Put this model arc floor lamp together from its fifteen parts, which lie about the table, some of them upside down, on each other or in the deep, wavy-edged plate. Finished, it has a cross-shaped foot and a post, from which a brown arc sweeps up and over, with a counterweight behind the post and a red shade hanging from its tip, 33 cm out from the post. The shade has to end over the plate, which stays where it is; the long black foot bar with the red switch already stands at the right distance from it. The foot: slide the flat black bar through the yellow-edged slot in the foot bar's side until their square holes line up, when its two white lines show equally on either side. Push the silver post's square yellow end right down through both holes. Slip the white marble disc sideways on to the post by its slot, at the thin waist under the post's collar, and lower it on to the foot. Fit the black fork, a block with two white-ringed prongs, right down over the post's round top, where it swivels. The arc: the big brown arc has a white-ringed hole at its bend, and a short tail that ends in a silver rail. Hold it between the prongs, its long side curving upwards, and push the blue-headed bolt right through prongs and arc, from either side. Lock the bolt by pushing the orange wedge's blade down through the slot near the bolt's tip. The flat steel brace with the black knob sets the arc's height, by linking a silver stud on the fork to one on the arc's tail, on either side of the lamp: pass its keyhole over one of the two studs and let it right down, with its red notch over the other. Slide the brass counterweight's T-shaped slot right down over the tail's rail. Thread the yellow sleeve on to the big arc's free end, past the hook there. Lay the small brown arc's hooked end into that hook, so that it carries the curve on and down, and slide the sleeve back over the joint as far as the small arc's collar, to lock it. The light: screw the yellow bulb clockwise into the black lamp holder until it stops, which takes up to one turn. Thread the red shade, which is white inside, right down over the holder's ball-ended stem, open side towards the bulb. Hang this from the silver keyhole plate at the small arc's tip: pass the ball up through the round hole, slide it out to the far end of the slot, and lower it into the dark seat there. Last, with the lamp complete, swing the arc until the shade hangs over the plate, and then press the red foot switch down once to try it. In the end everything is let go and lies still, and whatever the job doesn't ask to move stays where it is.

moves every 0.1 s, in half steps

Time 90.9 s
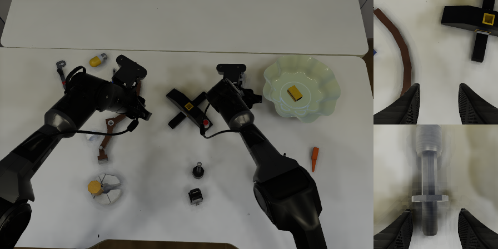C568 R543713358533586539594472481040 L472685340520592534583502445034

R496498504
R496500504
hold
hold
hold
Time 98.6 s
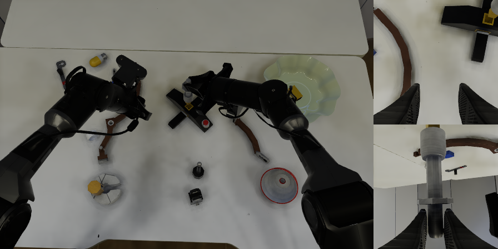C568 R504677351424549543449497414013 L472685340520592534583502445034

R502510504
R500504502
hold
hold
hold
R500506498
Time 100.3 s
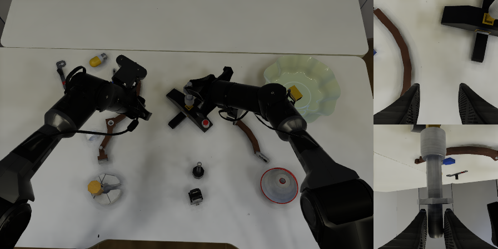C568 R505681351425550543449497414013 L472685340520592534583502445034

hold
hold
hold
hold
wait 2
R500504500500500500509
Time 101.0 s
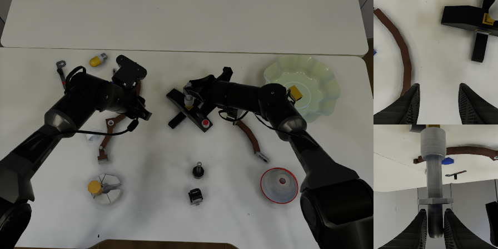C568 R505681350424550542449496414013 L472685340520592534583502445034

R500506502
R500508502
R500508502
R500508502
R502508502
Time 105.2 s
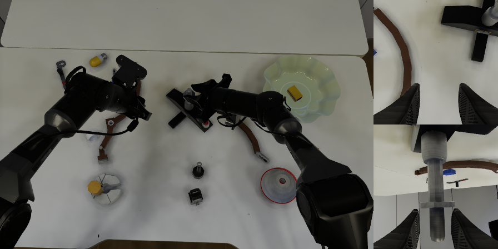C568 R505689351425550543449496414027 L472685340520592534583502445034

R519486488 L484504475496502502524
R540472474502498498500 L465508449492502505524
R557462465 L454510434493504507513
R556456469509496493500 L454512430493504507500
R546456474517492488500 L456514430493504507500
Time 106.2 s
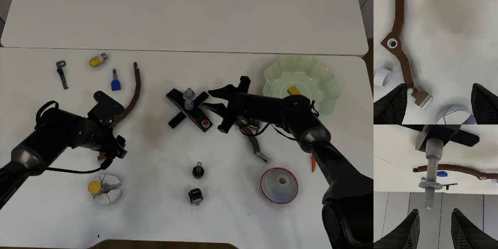C568 R517681341427554541458511410027 L457689316514596524582502443058

R525474486515492487500 L472516452494504503500
R525474486515492487500 L474516452494504503500
R527474484517492485500 L471516442494502503500
R530472479521490482500 L466522429492502505500
R523476486515492487500 L478516450494502503500
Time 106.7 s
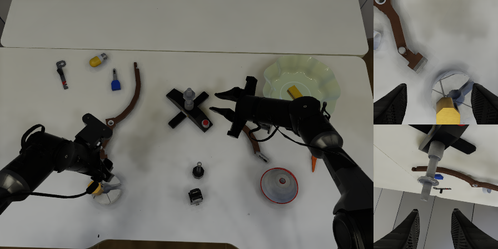C568 R521678338429558541466523409027 L450692303512598519581501441058

R523478488515492487500 L480516454494502503500
R523478486513492487500 L478516456494504503500
R523478486515492487500 L478518450494504503500
R523478488513494489500 L480516456494504503500
R519480490511496491500 L485514465
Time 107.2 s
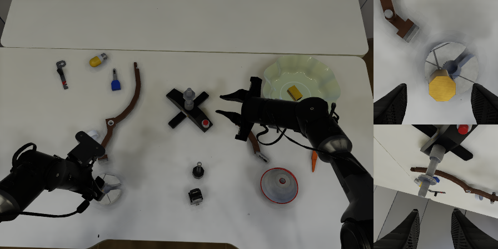C568 R524676335432561541474532409027 L446695293510598515580501440058

R515484493509498493500 L490510477
R517484490511496491500 L495506488
R519484490511496491500 L500502496
R521482490511496489500
R521480490511496489500
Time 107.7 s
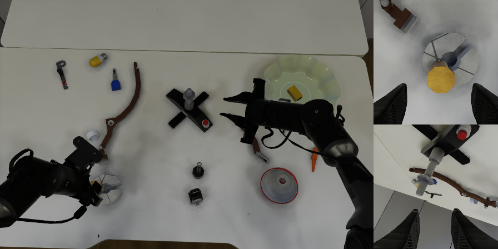C568 R527675333434562541479537410027 L445696291510598514580501440058

R521482490513494489500
R521482490513494489500
R515484493509496493500
R512486495508498495500
R508488497
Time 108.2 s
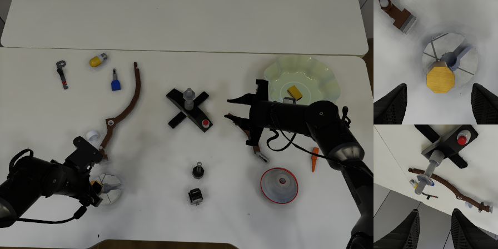C568 R529674331435564541484542411027 L445696291510598514579501439058

R508488499
R508488501
R508488501
R506490501
R504494500
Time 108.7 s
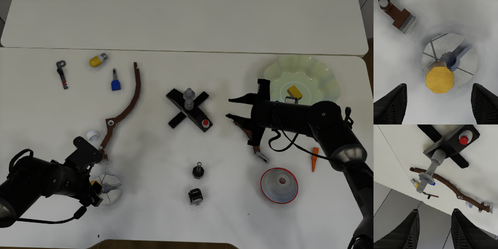C568 R529673331435563542485544411027 L445696291510598514580501439058

hold
hold
hold
hold
L502520502
L506536501
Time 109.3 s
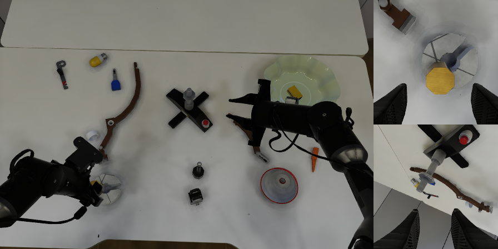C568 R529672331435563543485544411027 L445697291510598515580501440058

L506536501
L506534503
L506530503
L506528503500498500500
L506524501
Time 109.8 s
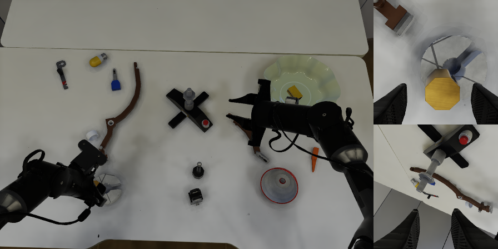C568 R529672331435563543485544411027 L445703292510598515580501440058

L506520499
L506518499
L506520499
L506520499
L506516499
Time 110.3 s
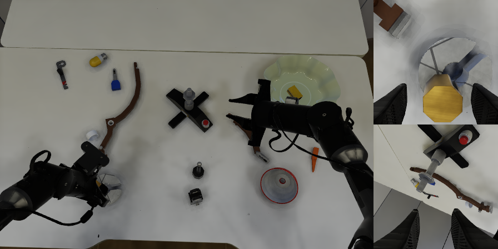C568 R529672331435563543485544411027 L446707293510598515580501440058

L504510500
L504506498
L504504498
L504502496
L504502498
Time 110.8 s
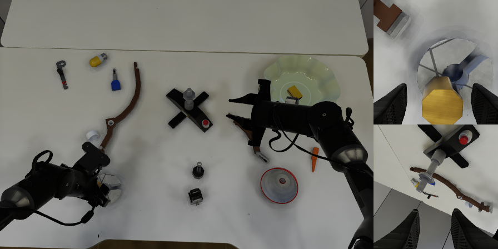C568 R529672331435563543485544411027 L446708293510598515580501440058

L502502498
hold
hold
hold
L500500500500500500460
L500500500500500500460
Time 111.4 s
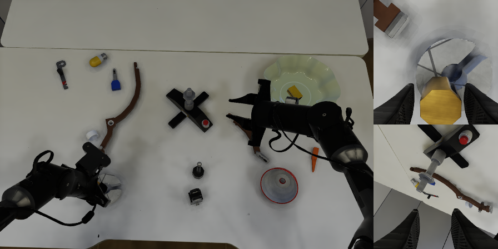C568 R529672331435563543485544411027 L446708293510598515580501440038

L500500500500500500460
L500500500500500500470
L500500500500500500469
L500500500500500500469
L500490500
L500480500
L500458498
L500436502
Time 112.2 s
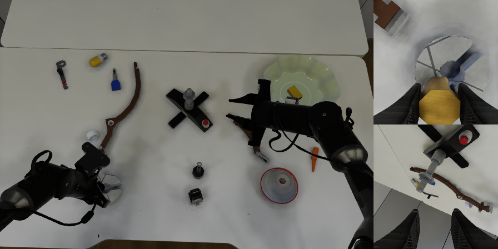C568 R529672331435563543485544411027 L446706292510599514581500441032

L501446506
L501464508
L501480506
L501484508
L501484510506502499490
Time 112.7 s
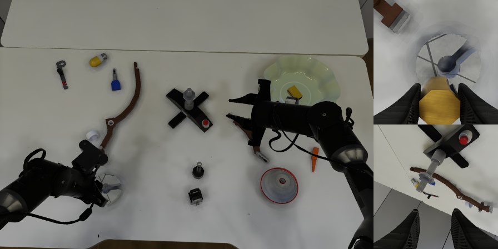C568 R529672331435563543485544411027 L446702291510599513581499441032

L501484510506502499490
L501486508
L500492504
hold
hold
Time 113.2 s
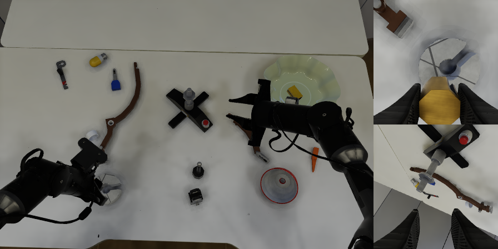C568 R529672331435563543485544411027 L446700292510598515580500441032

hold
hold
L477508512500486500490
L456516524500470500490
L438522529500458500490
L434528532498454500490
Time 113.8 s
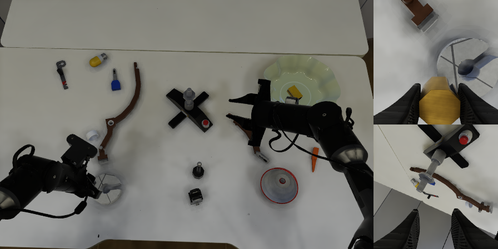C568 R529672331435563543485544411027 L440701295508598516588500453032

L432530528498454500490
L430530524498454500490
L433528520500456500490
L441526515500462500490
L451524510498468500490
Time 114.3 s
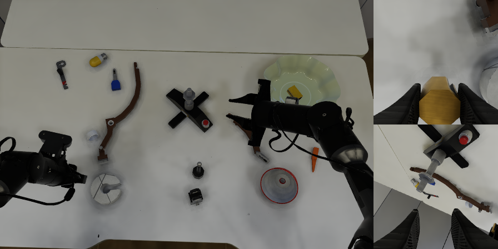C568 R529672331435563543485544411027 L427705300503599516598500481032

L468518505498478500490
L482524502500488500490
L492528503
L494526501
L496526498
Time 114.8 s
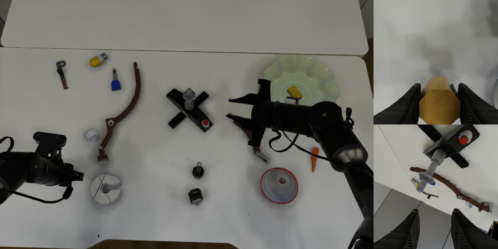C568 R529672331435563543485544411027 L425708300502599517599501487032

L496524496
L496528496
L496522496
L496520496
L496518496
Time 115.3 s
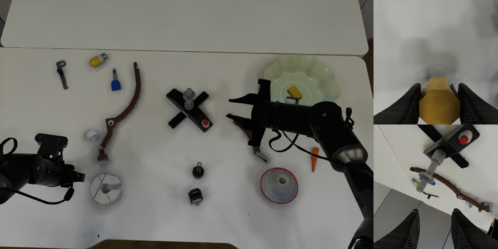C568 R529672331435563543485544411027 L425711300502599517599501487032

L496520496
L496520496
L496516496
L496514496
L496512496
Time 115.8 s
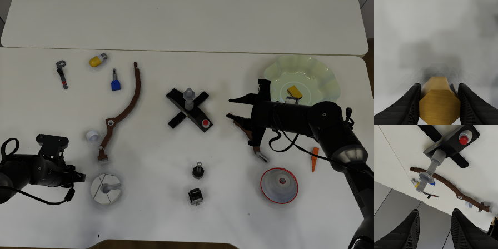C568 R529672331435563543485544411027 L425712301502599517599501487032

L496512496
L495510494
L498508496
L498506498
hold
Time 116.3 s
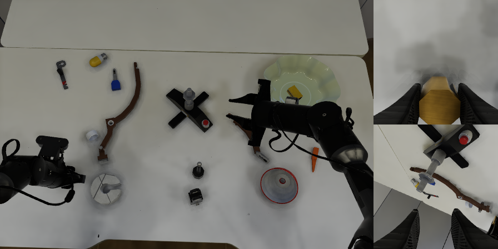C568 R529672331435563543485544411027 L424714300501599516599501488032

hold
hold
hold
L500500500498500500514
L500500500498500500514
L500498500500500500512
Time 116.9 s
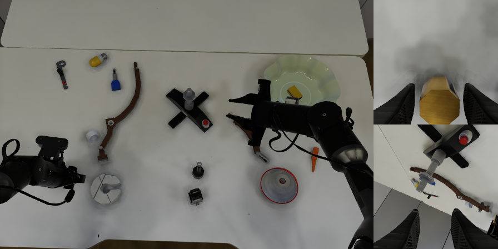C568 R529672331435563543485544411027 L424714300501599516599501488044

hold
hold
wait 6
L501458494
L505414488502500500500
L505420490514504503500
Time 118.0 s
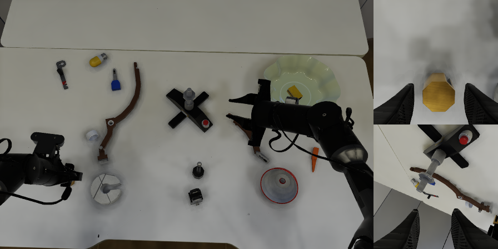C568 R529672331435563543485544411027 L424706300501598519599501488044

L503448494527506506500
L496480496535512511540
L488496497539514515540
L492502497541520512540
L500502496541524509521
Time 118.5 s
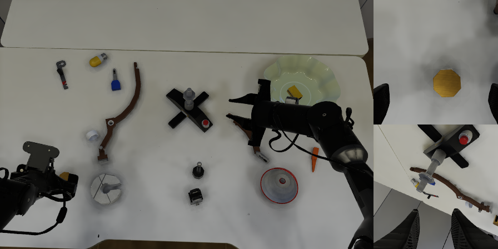C568 R529672331435563543485544411027 L422702298496591541597513481094

L521502492538528503508
L535504489534532497500
L557506481529536489500
L570508476523538484500
L576508471516536481500
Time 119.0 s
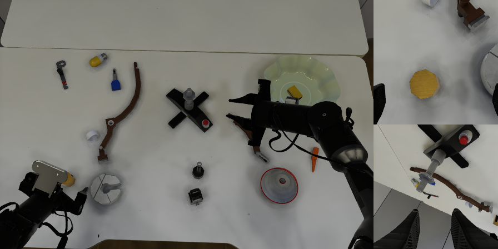C568 R529672331435563543485544411027 L430703294509581558592516463098

L574506472508534479500
L566506472504530480500
L546504480501520484500
L541504482499514486500
L536508481497512486500
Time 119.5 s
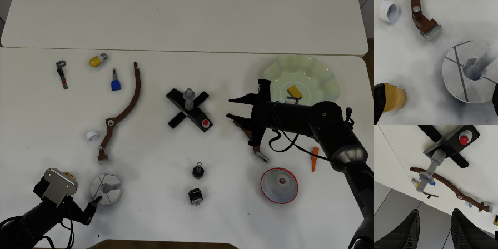C568 R529672331435563543485544411027 L439703291526577558586509449098

L534510479495512488500
L532510479495512488500
L531508481493510491500
L529508481493510491500
L527510482493510491500
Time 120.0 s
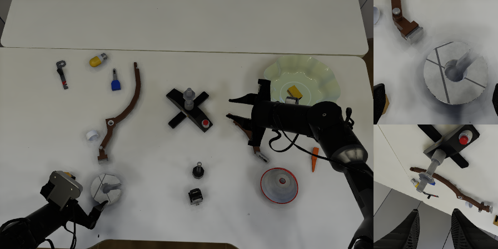C568 R529672331435563543485544411027 L443704289533577555583504444098

L527508484495510490500
L523508486495508492500
L517506486495504494500
L513506487496504496500
L509506489
